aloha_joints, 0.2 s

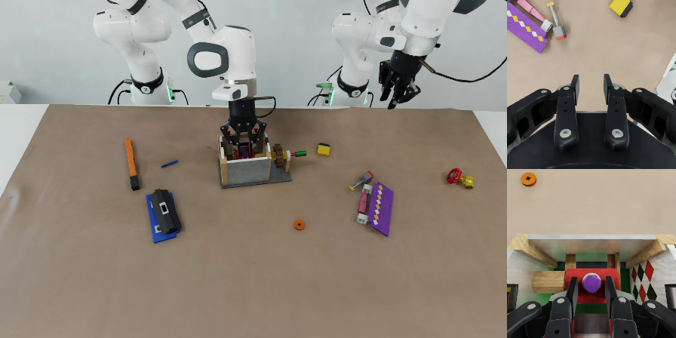R joints 4 1 38 -137 -49 156 77, 439 -27 96, 51 7 -86, 14 -99 0, 32. L joints -24 -33 11 -136 7 105 57, 385 367 254, 0 1 -100, -94 -34 0, 33. Camera 1073 -34 853, -60 3 -80, 2 100 3
[-0.414, -0.568, 0.185, -2.372, 0.116, 1.828, 0.997, 0.38, 0.071, 0.015, 0.661, -2.387, -0.852, 2.716, 1.347, 0.36]

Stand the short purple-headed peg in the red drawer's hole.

[-0.414, -0.568, 0.185, -2.372, 0.116, 1.828, 0.997, 0.38, 0.090, -0.099, 0.671, -2.432, -0.668, 2.703, 1.219, 0.35]
